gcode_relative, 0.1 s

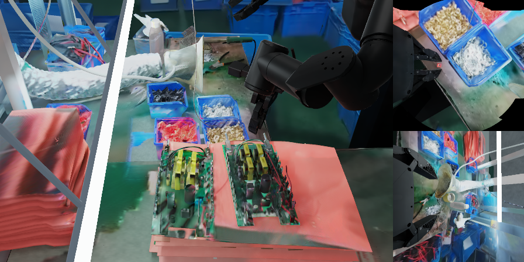R 372 -222 225, 80 12 -58, 15 -99 0, 108. L 273 152 18, 12 -7 -99, -47 -88 0, 27. Camera 389 1112 800, 6 -76 -64, -100 -7 0

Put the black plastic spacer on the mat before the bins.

T2 G91 G1 X0.0 Y-0.9 Z8.4 A0.0 B0.2 C0.0 S28.3
